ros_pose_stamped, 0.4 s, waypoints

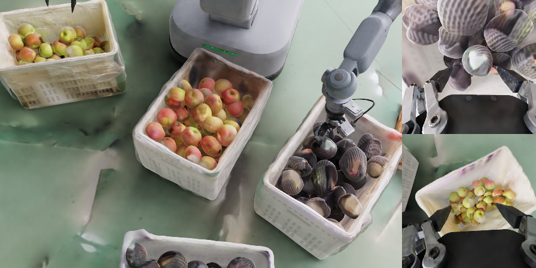R 235 -624 404, 39 -4 -92, 11 -99 9, 101. L 365 529 274, 7 20 -98, 82 -57 -6, 97. Camera 1193 262 1496, -48 -13 -86, -33 94 4
right_pose: {position: {x: 0.2345, y: -0.6245, z: 0.4044}, orientation: {x: 0.978, y: 0.064, z: 0.196, w: 0.032}}
right_gripper: {position: 0.1008}
left_pose: {position: {x: 0.3650, y: 0.5291, z: 0.2744}, orientation: {x: -0.883, y: -0.457, z: -0.078, w: 0.075}}
left_gripper: {position: 0.0972}

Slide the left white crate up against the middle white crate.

right_pose: {position: {x: 0.2348, y: -0.6245, z: 0.4046}, orientation: {x: 0.978, y: 0.064, z: 0.196, w: 0.032}}
right_gripper: {position: 0.1013}
left_pose: {position: {x: 0.3028, y: 0.5254, z: 0.3357}, orientation: {x: -0.859, y: -0.507, z: -0.060, w: 0.043}}
left_gripper: {position: 0.0769}
